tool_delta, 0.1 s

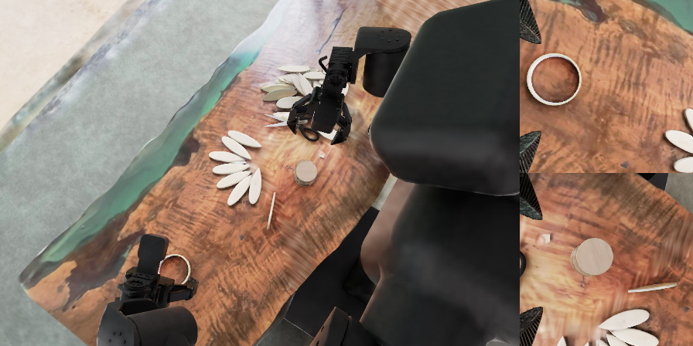R 140 886 335, -11 94 -33, -96 -1 29, 95. L -217 899 -3, 4 96 26, 98 1 -21, 95. Camera 985, 0 96 27, 100 0 0

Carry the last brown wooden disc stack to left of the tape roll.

R451499472491503523500 L551546512494500519500
